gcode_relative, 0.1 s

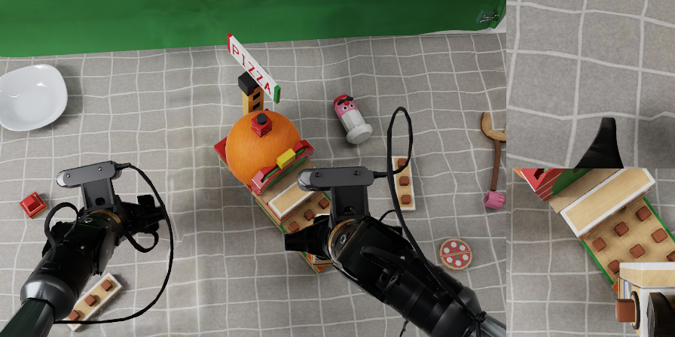R 313 -81 159, 39 1 -92, 0 -100 -2, 13. L 395 213 54, 48 -9 -87, 7 -99 15, 58. Camera 94 41 929, 38 -3 -92, -7 -100 0

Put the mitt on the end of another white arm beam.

T1 G91 G1 X-1.2 Y1.5 Z-0.2 A0.6 B0.4 C0.3 S0.0
T2 G91 G1 X-0.9 Y11.6 Z1.1 A0.5 B1.4 C2.3 S58.0
